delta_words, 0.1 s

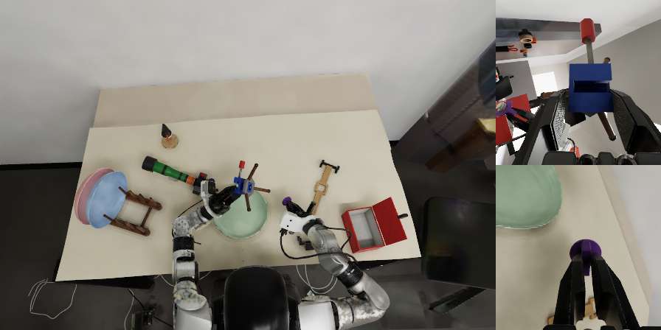R 147 913 292, -41 48 77, 35 -70 62, 7. L -22 831 314, 75 -53 40, -49 -85 -20, 41. Camera 1023, 1 90 43, 100 -1 0

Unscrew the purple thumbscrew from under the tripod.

R right 6 down 30 near 4 tipnear 19 cw 3 tipleft 10 close 7 L right 0 close 41
